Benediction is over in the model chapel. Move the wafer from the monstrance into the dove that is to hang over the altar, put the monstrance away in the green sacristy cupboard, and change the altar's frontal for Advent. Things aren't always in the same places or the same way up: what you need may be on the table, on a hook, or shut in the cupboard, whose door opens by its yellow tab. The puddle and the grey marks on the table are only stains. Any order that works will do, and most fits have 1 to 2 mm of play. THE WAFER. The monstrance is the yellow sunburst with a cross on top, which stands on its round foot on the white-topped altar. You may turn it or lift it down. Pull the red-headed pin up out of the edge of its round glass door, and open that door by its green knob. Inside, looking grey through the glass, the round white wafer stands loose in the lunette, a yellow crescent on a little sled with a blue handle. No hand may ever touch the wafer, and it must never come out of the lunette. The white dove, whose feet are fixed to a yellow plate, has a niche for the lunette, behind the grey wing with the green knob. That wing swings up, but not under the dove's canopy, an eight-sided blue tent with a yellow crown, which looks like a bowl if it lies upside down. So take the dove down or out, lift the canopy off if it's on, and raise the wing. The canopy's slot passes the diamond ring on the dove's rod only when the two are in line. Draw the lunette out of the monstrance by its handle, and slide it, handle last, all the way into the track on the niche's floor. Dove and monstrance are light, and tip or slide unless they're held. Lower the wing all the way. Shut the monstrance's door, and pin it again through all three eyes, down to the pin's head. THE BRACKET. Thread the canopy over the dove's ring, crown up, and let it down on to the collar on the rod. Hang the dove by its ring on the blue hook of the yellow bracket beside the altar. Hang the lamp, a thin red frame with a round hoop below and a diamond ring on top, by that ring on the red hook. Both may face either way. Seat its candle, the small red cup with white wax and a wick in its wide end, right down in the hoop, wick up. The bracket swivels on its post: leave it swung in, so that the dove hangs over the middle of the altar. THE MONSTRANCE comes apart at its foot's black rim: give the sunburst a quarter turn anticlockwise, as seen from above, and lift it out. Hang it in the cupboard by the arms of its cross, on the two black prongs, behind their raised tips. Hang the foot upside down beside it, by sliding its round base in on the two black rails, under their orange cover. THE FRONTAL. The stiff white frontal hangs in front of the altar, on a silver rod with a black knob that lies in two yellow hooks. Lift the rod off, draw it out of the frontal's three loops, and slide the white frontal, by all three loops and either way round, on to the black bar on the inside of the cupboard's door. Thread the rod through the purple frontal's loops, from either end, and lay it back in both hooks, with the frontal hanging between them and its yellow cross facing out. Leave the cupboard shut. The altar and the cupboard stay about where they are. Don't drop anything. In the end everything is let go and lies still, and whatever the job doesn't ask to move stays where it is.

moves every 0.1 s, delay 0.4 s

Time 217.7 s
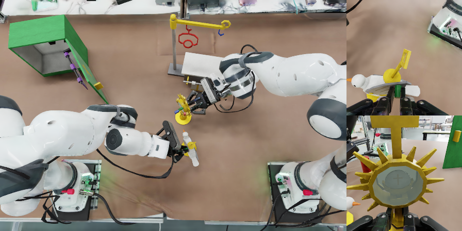C572 R505738333414537466464500593017e601616296 L508732286568574502535470411011e411603266

L507504492
L506504495
L505505496
L505505496
L505505496
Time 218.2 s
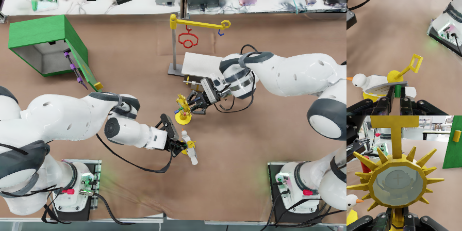C572 R505738333414537466464500593017e601616296 L507730288568573497536462415011e409604272

L505505496
L505505496
L505505496
L505505497
L504505499
L503506500
L502506501
L501505502
L501505501
